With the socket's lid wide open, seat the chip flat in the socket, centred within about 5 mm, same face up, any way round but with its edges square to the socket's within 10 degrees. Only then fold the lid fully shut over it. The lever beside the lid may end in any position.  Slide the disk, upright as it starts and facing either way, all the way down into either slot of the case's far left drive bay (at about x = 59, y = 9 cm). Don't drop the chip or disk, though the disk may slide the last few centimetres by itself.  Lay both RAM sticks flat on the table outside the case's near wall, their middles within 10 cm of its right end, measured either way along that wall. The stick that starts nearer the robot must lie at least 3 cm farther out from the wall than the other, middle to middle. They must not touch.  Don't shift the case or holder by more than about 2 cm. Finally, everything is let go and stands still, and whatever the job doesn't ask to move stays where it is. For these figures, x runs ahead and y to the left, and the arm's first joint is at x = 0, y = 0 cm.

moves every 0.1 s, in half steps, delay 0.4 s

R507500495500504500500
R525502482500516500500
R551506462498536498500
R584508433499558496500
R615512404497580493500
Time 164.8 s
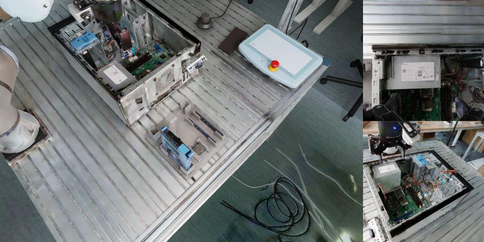C563 R448631379492600498436496576088

R639518371497600493500
R654524341495616493500
R659530311495628493500
R657534289495636493500
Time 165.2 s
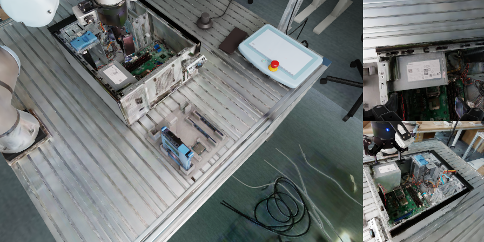C563 R453631375492600499446497584088

R617526331497606493500
R607530321497604493500
R596530315497602493500
R589534304497604493500
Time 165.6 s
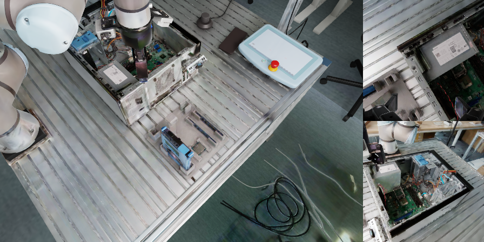C563 R470634357495600500489499599088

R579534306499600494500
R563530328499588496500
R544524367499566496500
R529516412498544498500
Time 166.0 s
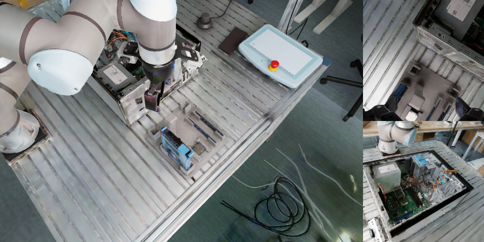C563 R484638335497600500534501594088

R517508448500524498500
R509504471500512500500
R505500485
R503500492
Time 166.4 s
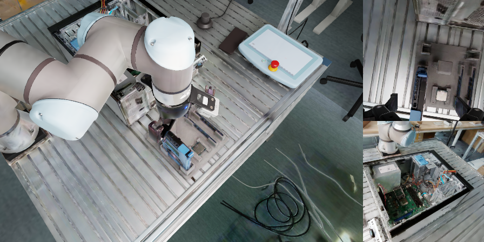C563 R492642315499600500566500575088

R503500496
hold
hold
hold
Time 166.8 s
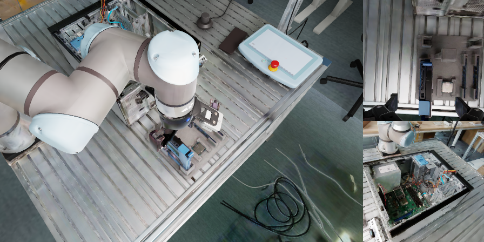C563 R494643310500600500571500570088

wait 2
R497512504500500500468
R495522505500500500468
R495534507500502500468
R492544509
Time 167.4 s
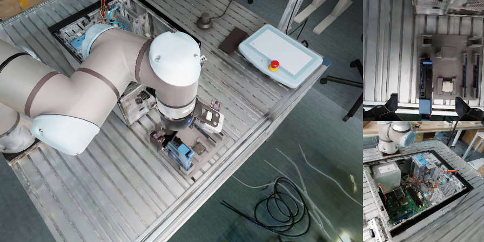C563 R494643310500600500572500570088

R494542509500502500484
R495544507
R497546506
R497546506
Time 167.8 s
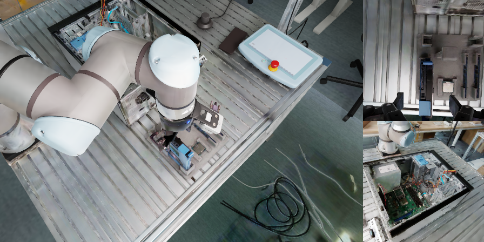C563 R494644310500600500572500569065

R497538504
R497526504
R498516502
R500510502500498500460
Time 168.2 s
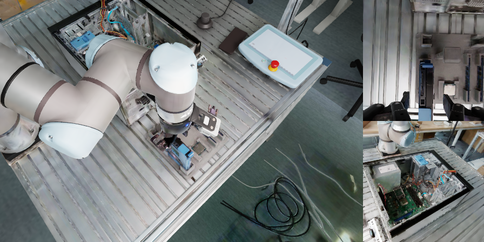C563 R493649311500600500573500569056

R500506502500498500460
R500504502500498500460
R500504502
R500502502500500500460
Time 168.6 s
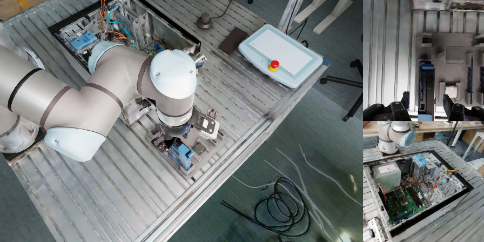C563 R493653311500600500573500569056

R500500502500500500475
R498500502500500500477
R498500502500500500476
R498500502500500500476
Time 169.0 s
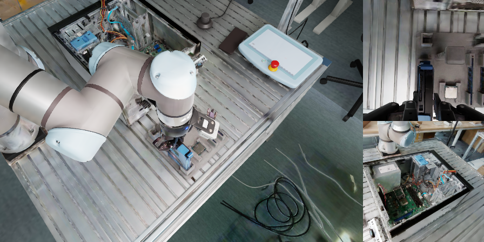C563 R493653311500600500572500569025

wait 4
R498488502
R498476502
R498464502
R500454500
R504446499
R502444498
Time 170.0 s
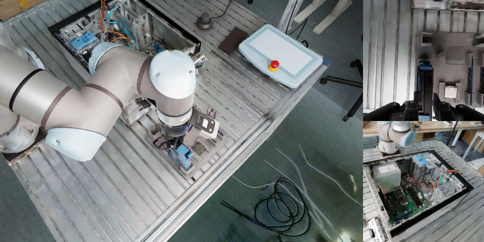C563 R493653311500600500572500569024

R502442498
R502442498
R502452498
R502464498
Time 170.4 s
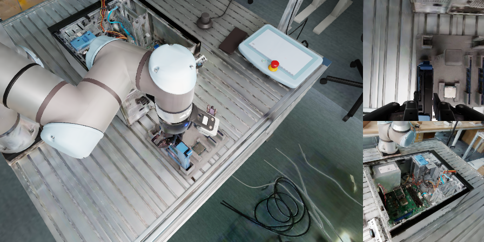C563 R493650311499600500572500569024

R502476498
R502484498
R503488496
R502490498
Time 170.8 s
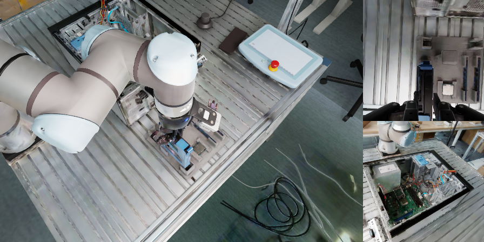C563 R493644311499600500572500570024

R502494498
hold
hold
hold
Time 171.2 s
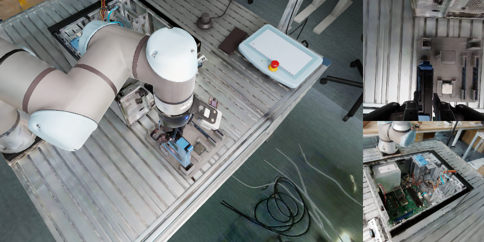C563 R493642311500600500572500570024

hold
hold
R495482503
R484428512
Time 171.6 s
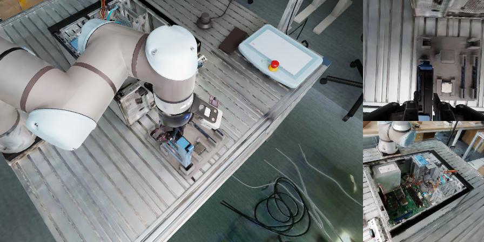C563 R493641311500600500572500569024

R466362523
R445302538
R429278547
R430302545
R445358536
R462412524
R479454515
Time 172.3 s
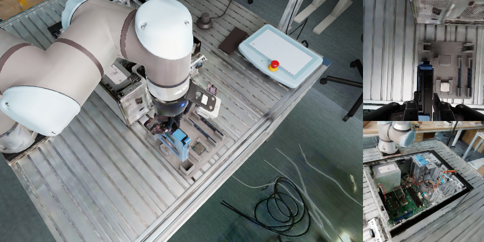C563 R490628313500600500572500569024

R488478508
R495488505
R497494504
hold
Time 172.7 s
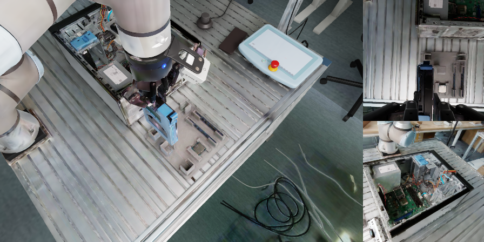C563 R483608317500600500572500569024

hold
hold
hold
R504502511
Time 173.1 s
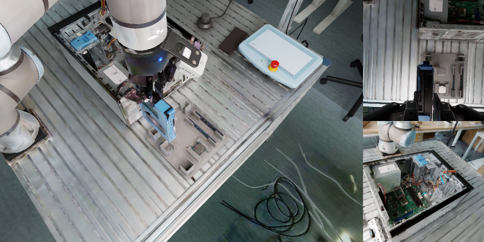C563 R482606318500600500572500569024

R511502542
R521504593
R527504655
R526506719
R516506780
R508506732
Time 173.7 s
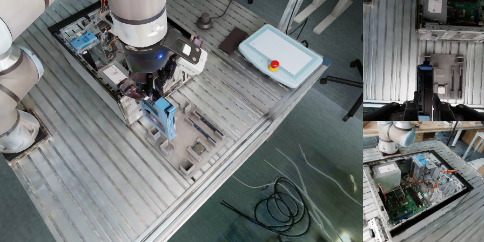C563 R482606320500600500572500569024

R490506768500502500490
R463508798
R464506743
R435508779
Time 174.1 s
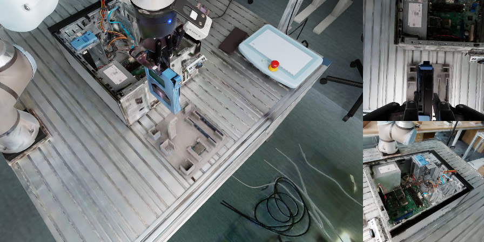C563 R486606344500600500572500569024

R446506704
R416506739
R383508764
R399506716
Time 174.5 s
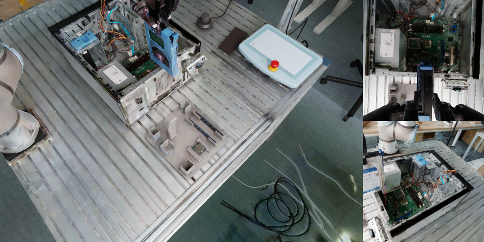C563 R483607376500600500572500569024

R371506730
R356506723500502500490
R382506673
R375506666
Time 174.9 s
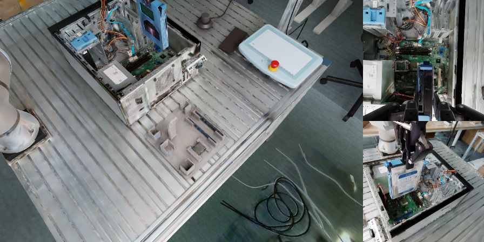C563 R474607405500600500573500569024

R384506639
R402506612
R430504578
R458504546
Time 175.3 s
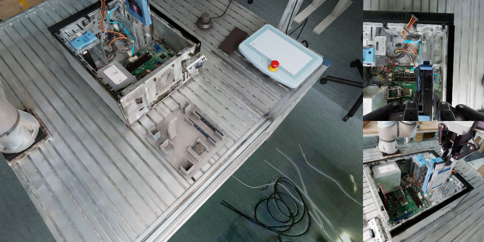C563 R458608431500600500573500569024

R478504525
R490504513
R497502506
hold
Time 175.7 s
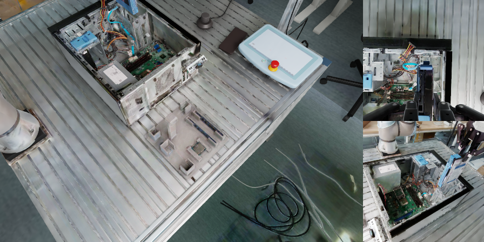C563 R446608445500600500573500568024

hold
hold
hold
hold
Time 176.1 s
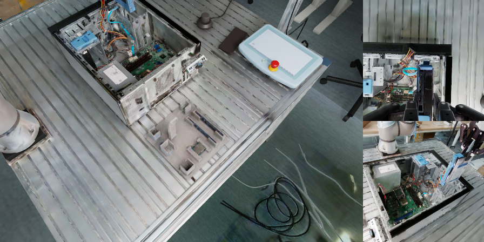C563 R444608447500600500573500568024

hold
R500512498
R500524498
R498536498
R498546498
R498548498
R498550498
R498552498
R498552498
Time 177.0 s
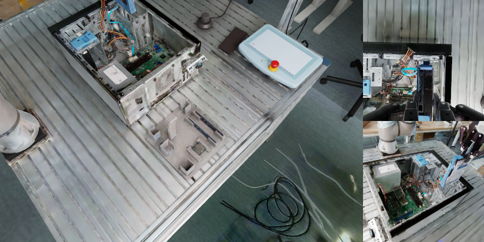C563 R444610447500600500573500568024

R498552498
R498552498
R498554498
R498542498
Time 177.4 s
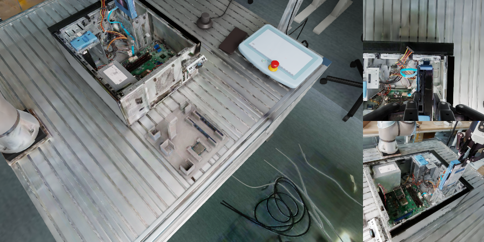C563 R444616447500600500573500568024

R498542498
R500542498
R500546498
R500550498
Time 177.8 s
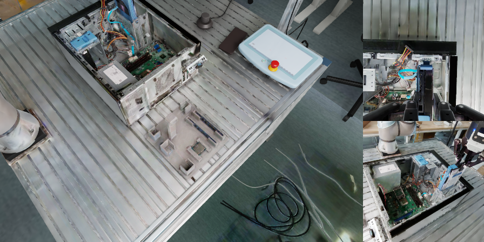C563 R444622447500600500573500568024

R498552498
R498552498
R498552498
R498550498
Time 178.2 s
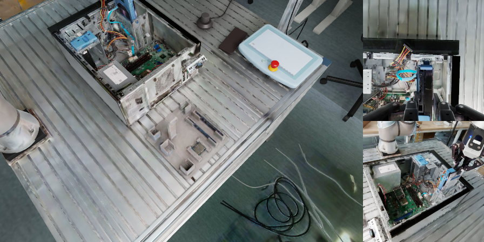C563 R444627447500600500573500568024

R498540498
R498538498
R498536498
R498536498
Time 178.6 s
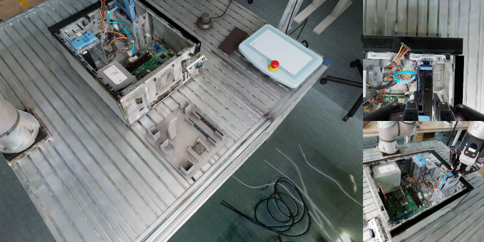C563 R444633447500600500573500568024

R498536498
R498534498
R498532498
R498530498
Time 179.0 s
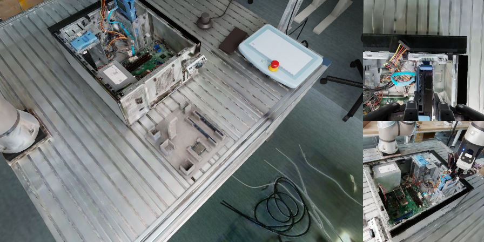C563 R444637447500600500573500568024

R498526498
R498524498
R498522498
R498520498
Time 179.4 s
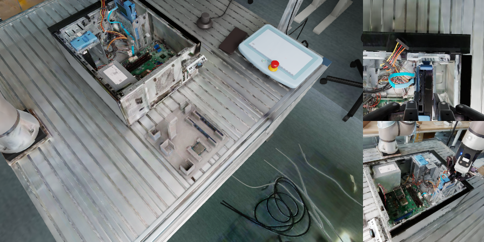C563 R444641447500600500573500568024

R498518498
R498518498
R498516498
R498514498
